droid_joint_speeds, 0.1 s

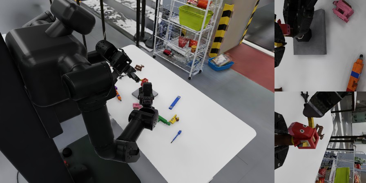R joints -2 -21 29 -94 -11 3 24, 458 20 65, 59 77 -25, 79 -61 0, 22. L joints -24 23 -42 -119 -81 -40 -95, 420 54 124, 54 2 -84, -7 100 -1, 8. Camera -163 -689 924, 45 57 -69, 79 -61 1

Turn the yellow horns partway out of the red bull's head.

[0.00, 0.00, 0.00, 0.00, 0.00, 0.00, 0.00, 1.00, 0.07, -0.20, -0.06, 0.04, -0.20, 0.32, -0.26, 1.00]
